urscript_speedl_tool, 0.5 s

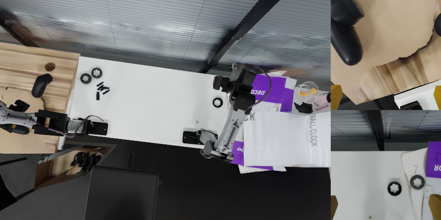R 373 1081 232, 6 88 47, 99 0 -11, 94. L -615 1233 76, -5 100 4, 53 -1 85, 94. Camera 1390, 8 99 9, 100 -8 0

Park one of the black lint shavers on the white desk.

speedl(in_tool([0.000, 0.000, 0.000, 0.00, 0.00, 0.00]), a=5) # right
rq_move(0) # right
speedl(in_tool([0.030, -0.086, 0.046, 0.01, -0.11, -0.28]), a=5) # left
rq_move(0) # left
